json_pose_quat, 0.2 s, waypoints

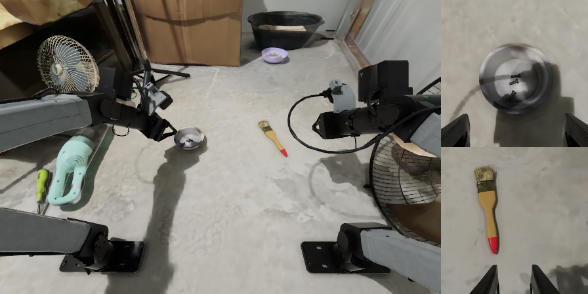R 299 -283 181, 66 12 -74, 18 -98 1, 26. L 348 183 140, 51 -46 -73, -68 -73 -1, 69. Camera -80 -1 545, 64 1 -77, 1 -100 -1
{"right": {"position": [0.299, -0.283, 0.181], "rotation": [0.029, -0.930, -0.086, -0.357], "gripper": 0.026}, "left": {"position": [0.348, 0.183, 0.140], "rotation": [0.131, 0.864, -0.342, 0.346], "gripper": 0.069}}

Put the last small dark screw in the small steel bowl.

{"right": {"rotation": [0.028, -0.929, -0.085, -0.358]}, "left": {"position": [0.340, 0.186, 0.145], "rotation": [0.139, 0.860, -0.350, 0.345], "gripper": 0.070}}
